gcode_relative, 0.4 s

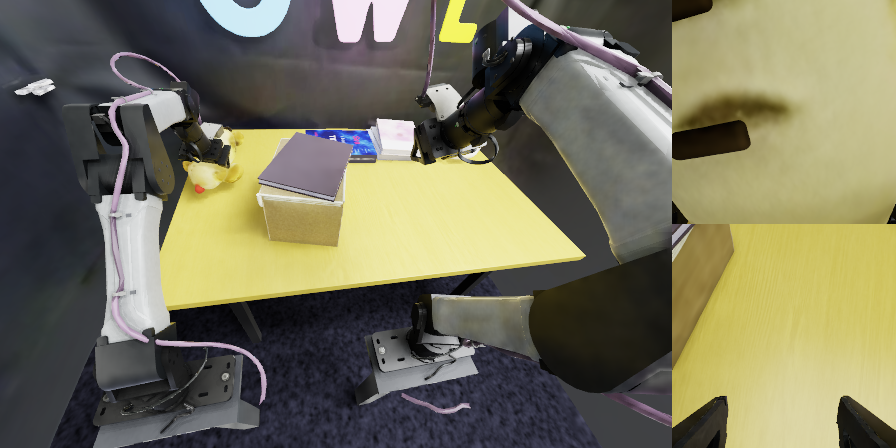R 286 -265 302, 61 -1 -80, 16 -98 13, 49. L 586 242 87, 41 -6 -91, -23 -97 -4, 81. Camera -98 7 549, 64 -17 -75, -17 -98 8

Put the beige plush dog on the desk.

T1 G91 G1 X7.7 Y15.5 Z-14.5 A-8.1 B-9.3 C11.9 S47.9
T2 G91 G1 X-2.2 Y-0.4 Z-10.1 A0.0 B0.5 C-0.3 S46.0
